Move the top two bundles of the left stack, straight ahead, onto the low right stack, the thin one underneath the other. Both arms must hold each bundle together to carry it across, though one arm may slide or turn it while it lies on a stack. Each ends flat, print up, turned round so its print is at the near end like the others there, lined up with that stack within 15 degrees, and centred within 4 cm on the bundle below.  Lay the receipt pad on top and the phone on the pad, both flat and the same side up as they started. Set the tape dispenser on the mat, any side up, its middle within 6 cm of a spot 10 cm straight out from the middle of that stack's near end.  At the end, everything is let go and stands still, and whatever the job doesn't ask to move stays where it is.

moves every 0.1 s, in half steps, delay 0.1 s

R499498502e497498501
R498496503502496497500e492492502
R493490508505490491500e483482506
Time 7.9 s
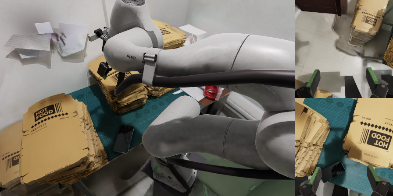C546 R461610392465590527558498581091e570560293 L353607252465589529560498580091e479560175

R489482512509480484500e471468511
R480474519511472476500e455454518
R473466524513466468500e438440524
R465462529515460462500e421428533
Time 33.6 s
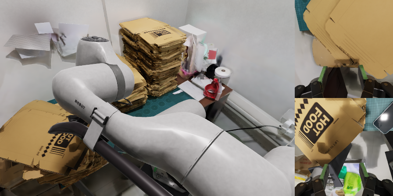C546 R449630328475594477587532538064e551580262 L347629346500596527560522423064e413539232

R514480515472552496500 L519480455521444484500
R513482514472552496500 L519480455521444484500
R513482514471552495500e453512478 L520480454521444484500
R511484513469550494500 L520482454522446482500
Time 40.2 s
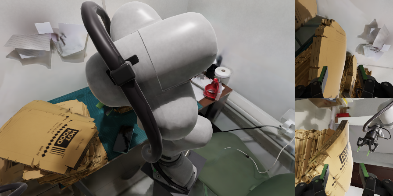C546 R452632354441533426478406475064e503538314 L368630310481528594492404527064e437537188

R473586482477504524500 L475596504519496506500
R463586476473506526500 L469602514521496507500
R464566479477508524500 L471586518515496506500
R457544471482508520500 L470572533506496506500
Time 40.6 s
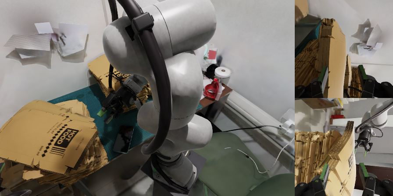C546 R450644351440521423486402484064e509536332 L367641310480513597494401512064e428535200

R450526462488508514500 L468552548
R446518453496506507500 L468528565
R447518444 L475516576
R462518453508504498500 L488512562
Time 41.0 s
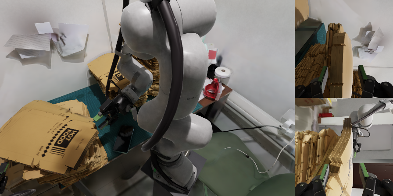C546 R443645347437510423493401493064e513536345 L363646316478512597494401511064e420535213

R480520463509502496500 L494514543
R492520477509504496500 L498514524
R496520486509506496500 L498512515
R497520489509506496460 L500510512496500502460
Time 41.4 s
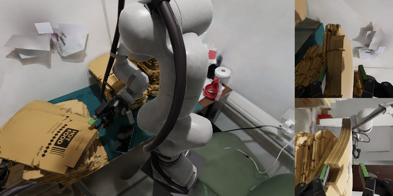C546 R441645344438510422493400494063e512536344 L362647320478512597495401511063e418535217

R497520489509506496460 L500510512496500502460
R500518488509504496460 L500510512496500502460
R500512491509502496460 L501510510496500502460
R501504494506502497470 L501504510499502502470
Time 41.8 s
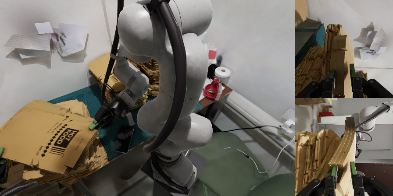C546 R441648343436512424491401491023e511536343 L362649320478514596496401513023e418535218

R499498497504500498478 L501492510502502501478
R499498497503498499478 L502492508503502499478
R499498497500496500478 L505492507503502499478
L503492506
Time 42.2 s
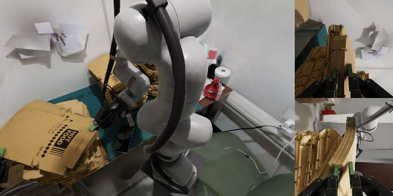C546 R441648343435514425491401489022e510536339 L362649320478514597496401513023e417536219

L503492506
L503492506
L504492505
L504492505
R499486497 L504480505
R499474497 L504468505
R499452497 L504446505
R499432497 L505424503
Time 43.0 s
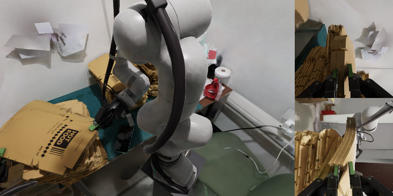C546 R441646343436513424491401490022e509536334 L361648322478514596496401514022e418535218

R500414500 L507400500
R498404503 L508380493
R498426503 L511396488
R498450503 L512418484
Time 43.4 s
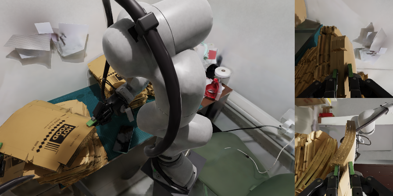C546 R441635342438514423491401490022e506536323 L361639323477515596497401514022e422534213

R499474502 L513444482
R500486504 L514462483
R499490506499506502490 L516470484
R498490508498506503490 L516470484
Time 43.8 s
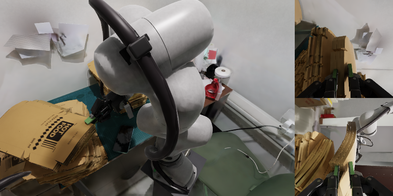C546 R441634342438515423490401489022e504537317 L360637323477515596497401514022e424534209

R498490508498506503490 L514468483
R497490510 L513466485
R494492510 L511468488
R495496513 L509472492
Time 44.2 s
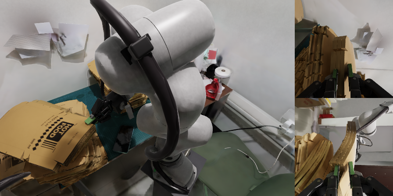C546 R441633341438513423491401490022e505537317 L361636322478516596495401515022e425534208

R494496515502506501490 L510474494505502503490
R494498515502506501490 L509474496505502503490
R494498515502506501490 L509474496505502503490
R503498532502510501490 L515476527505506503490
R511500550502514501490 L521478556505512503490
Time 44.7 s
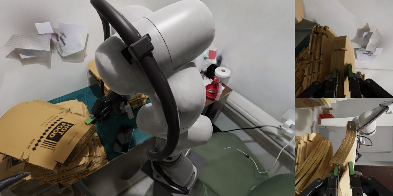C546 R441633341438513423491401490022e505537317 L361636322478515596495401515022e425534207

R521502565502518501490 L526482584505516503490
R520506562503516499490 L526488584503514502490
R527508562503518499490 L529500599502518501490
R530510556501520498490 L530508609500520500490
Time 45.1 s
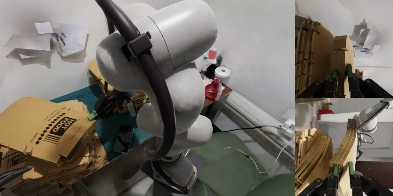C546 R444632348433513427491401490023e505537319 L364632330483513598496401513022e424534211

R536510558501522498490 L532512622500524500490
R531510547501520498490 L528512604500520500490
R532510546503520499490 L531514607502522501490
R533510544503520499490 L533512608502524501490
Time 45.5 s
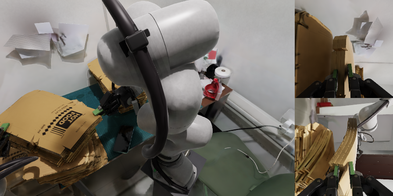C546 R448632353426513434490401492023e506536320 L367632342490514599497401514022e421535219

R536510546503522499490 L538510616502526501490
R529510537503518499490 L532512597502522501490
R531510538504518498490 L535514600502522501490
R533510539504520498490 L537516604503522499490
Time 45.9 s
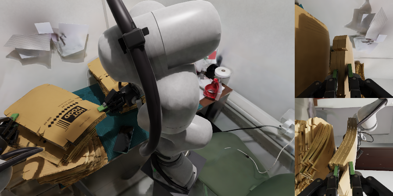C546 R451632358422512439490401493023e506536320 L369632352498514599499401514022e419536226

R536510541504522498490 L543514614503526499490
R533512535504518498490 L538516598503522499490
R532512537504518498490 L541516602503522499490
R533512539504518498490 L543518603503522499490
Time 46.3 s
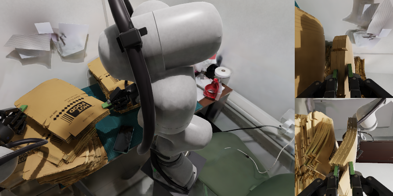C546 R455632363416512447490401494023e506536320 L373631364507514599500401514022e416539234

R535512543504520498490 L547516612503524499490
R532514537502518497490 L543518598503522499490
R531514538503518495490 L545520599501522498490
R533516539503516495490 L546522597501520498490
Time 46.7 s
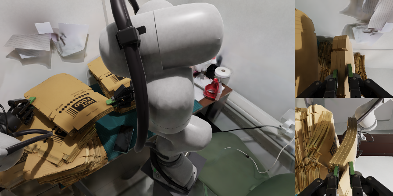C546 R458631367412512453490401495023e506536321 L376631374514514598502401514022e415542240

R535514543503516495490 L549522604501522498490
R536516546503518495490 L551524608501522498490
R538516550501516494490 L553524609501520498490
R537518551501516494490 L556526608501520498490
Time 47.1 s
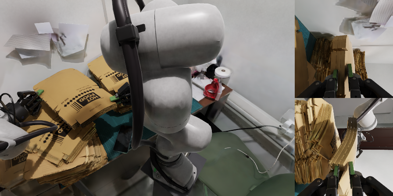C546 R462631372409512460489401495023e507536322 L381630386522513597503401513022e414546248

R538518554500514496490 L555528605499518497490
R539518557499514495490 L555526605499518497490
R540518560499512495490 L555526605499516497490
R540518562498510496490 L556528603499516497490
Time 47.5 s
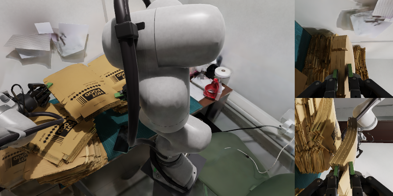C546 R466631379406513469488401494023e508536324 L387630400529512595504401512022e413551256

R541520565498508496490 L557528602497514498490
R542522568495508497490 L555530601497514498490
R544522571495506497490 L559530603497514498490
R546522572495506497490 L561532606499514497490
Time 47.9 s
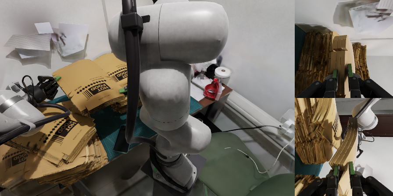C546 R470631385404513473488401495023e510535327 L392629410534513593505401512022e413556262

R549522576497508498490 L564532610499514497490
R541524565495506497490 L557534594499512497490
R541524565495506497490 L557534594499512497490
R543524566495506497490 L557534597499512497490
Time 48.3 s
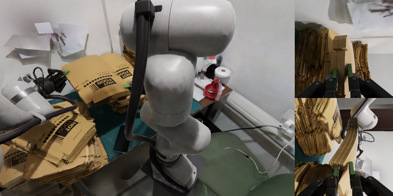C546 R476630394403513478488401495023e516534334 L399629423539513591506401512022e414565270

R546524572495506497490 L561534604499512497490
R540524562495504497490 L554536591499512497490
R542532563495506497490 L556546592499512497490
R541540565495506497490 L557556594498512496490
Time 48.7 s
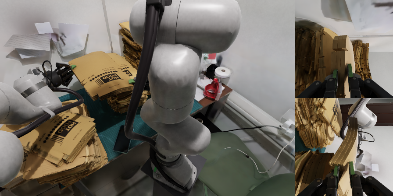C546 R480630401403513482487401496023e520534338 L404629433542514590506401512022e414572276

R545544567497506498490 L559562598497512498490
R540542560497504498490 L553560585497510498490
R533556547 L545574567498508499490
R524566534 L534584549498506499490
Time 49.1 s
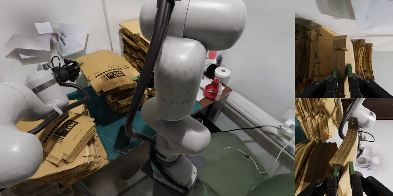C546 R485633409402513486487401497023e526535344 L410633443545515588506401514022e416584283

R518570524 L527588538497506501490
R515566518498498499490 L523582529497506501490
R511560513 L519574523
R508554509 L515568518
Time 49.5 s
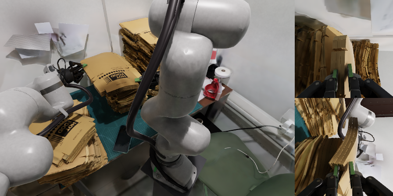C546 R486639411402514487486401499023e530536348 L412639446546516587506401515022e416591286

R508548507 L513566514
R508546507 L512564511497504501490
R507540504 L511558509
R507540504 L509558508
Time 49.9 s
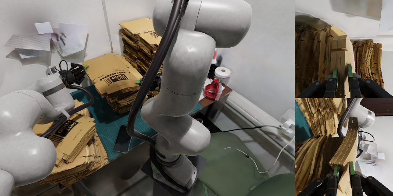C546 R486641411402513488487401499023e532537350 L412641447547516587507401515022e416594286

R507542504 L509564508496502502490
R505542503 L510566506496502502490
R505540503501494498490 L510566506496502502490
R506540501501494498490 L510566506495502501490
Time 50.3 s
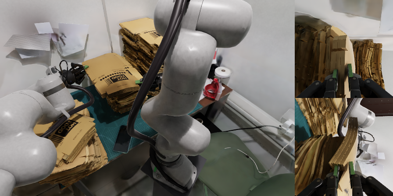C546 R486642411402513488487401499023e533537351 L412641447547516587507401514022e416594287

R506538501501494498490 L509566505495502501490
R506538501501494498490 L509564505
R506536501501494498490 L509564505
R506534501 L509564505
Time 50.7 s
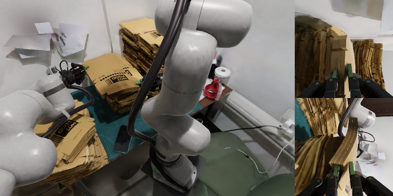C546 R486643412402514487486401498023e533538352 L413642447547516587507401515022e416595287

R504528500 L509562505
R504522500 L508556502
R505520499 L507554500
R504520498 L505554499
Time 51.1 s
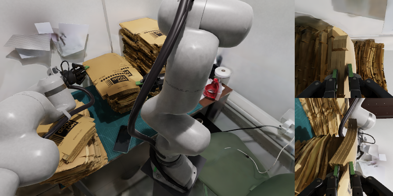C546 R486644412402513485487401498023e535539354 L413643448547517587508401515023e416597287

R504518498 L506554497
R504518498 L506552497
R504518498 L506552497
R502512497499502497540 L505538499496502500540
R501506498499502497540 L503524499493502500540
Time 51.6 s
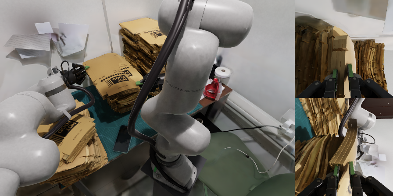C546 R486644412402513485487401498023e535539354 L413643448547517587508401515023e417597287

R501500498499502497540 L503516499493502500540
R500492496497502501531 L496506500496502502532
R503488495496502502522 L484506500500500504523
R505490491495504501509 L476506498500498504511
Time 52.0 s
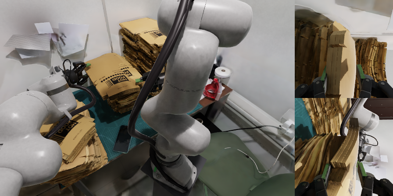C546 R486645413402515484485401495066e535539354 L417643448549520585507402519067e418598288

R503490490495504501500 L472506496
R504492489494504503500 L471506495
R504492489494504503500 L471506495
R504492489494504503500 L471506495
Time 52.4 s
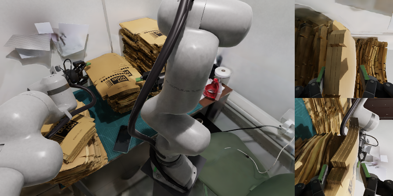C546 R486645413402515484485401495068e535539354 L416643448548520585508402519069e418598288

R504492489494504503500 L472506496
R504490489494504503500 L480504495
R503490490495504501500 L486504497
R503492495 L490504497
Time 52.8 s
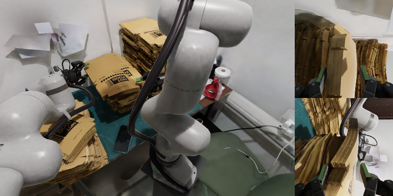C546 R486644412402514485486401497068e535538354 L414643448547521586508402519069e417598288

R513494482 L480504486
R522494469 L468504475
R519496471 L473504475
R523498467 L470504467
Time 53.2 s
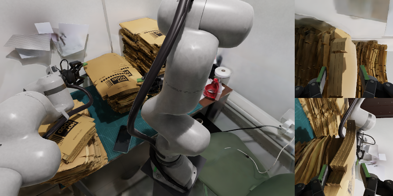C546 R489643409402513487487401499068e534538352 L409643448546521587510402518069e416597287

R523500465 L477502464
R523502465 L482502462500504496500
R516502472 L492500466500504496500
R514504476505496499500 L496498468500504496500
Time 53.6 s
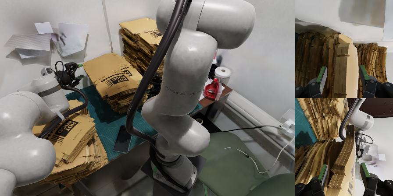C546 R491643405402513487486401501068e533537350 L404644445545521587511402518069e414595286

R513504477505496499500 L499496469500504496500
R513504477507494500500 L501494470501504494500
R514502476507496500500 L499492469501504494500
R514502476507496500500 L499492469501504494500
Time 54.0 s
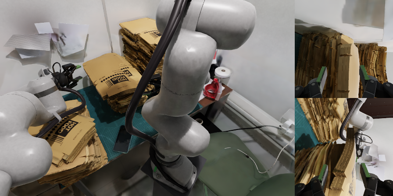C546 R493643403402514487486401501068e533537349 L402645444546521586511402518069e413594286

R514502476507496500500 L498490471501502494500
R511504481507496500500 L503490474501502494500
R508504486507496500500 L508488477501502494500
R506504490507496500500 L514486480501504494500
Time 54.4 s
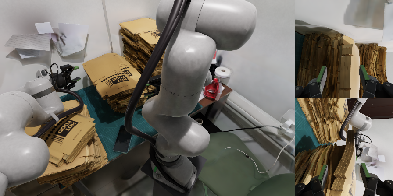C546 R494643401402513487486401502068e533537348 L400645442546522586511402519069e412593285

R505504491507496500500 L514486483501504494500
R504502493507496500500 L514486483501502494500
R503502495505496499500 L514486483501502494500
R502502497 L511486485
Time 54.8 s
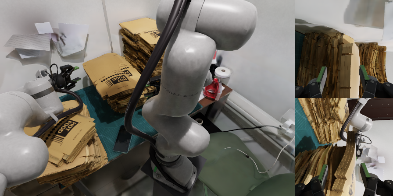C546 R494643400402514486486401499068e533537348 L401645441547521586511402518069e412591285

L509488489
L507492492
L505498496
hold
